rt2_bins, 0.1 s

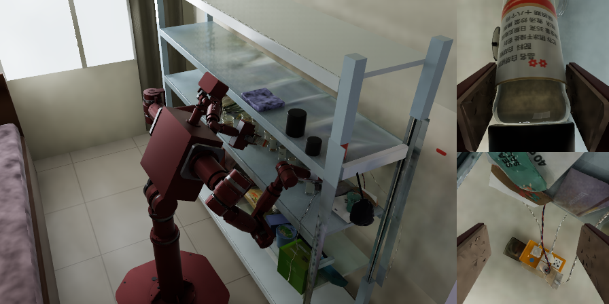R 671 -364 125, 86 -15 -49, -13 86 -49, 58. L 570 87 128, 84 1 -53, -53 -7 -84, 40. Base. Camera -416 -1362 1245, 41 72 -56, 87 -49 0

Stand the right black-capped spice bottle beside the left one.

0 128 128 128 128 128 128 56 124 130 126 143 126 111 161 128 128 128
